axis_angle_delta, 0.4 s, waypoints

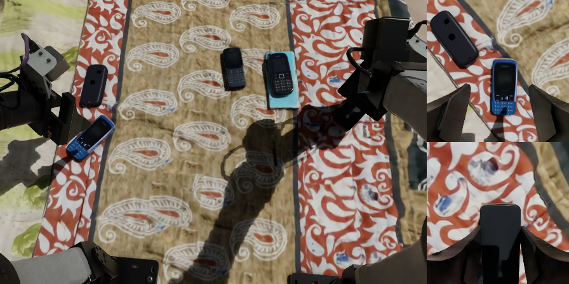R 401 -283 43, 45 -40 -79, -66 -75 0, 47. L 302 324 112, 60 -41 -69, -58 -81 -1, 75. Camera 57 -2 646, 35 6 -94, 8 -100 -4

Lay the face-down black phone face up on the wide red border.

right position: -0.4 -0.2 -1.6; rotation: -0.80 0.46 0.39 1.5; gripper: 0.1
left position: -1.8 -0.3 -3.0; rotation: -0.37 0.77 -0.52 2.9; gripper: 7.6
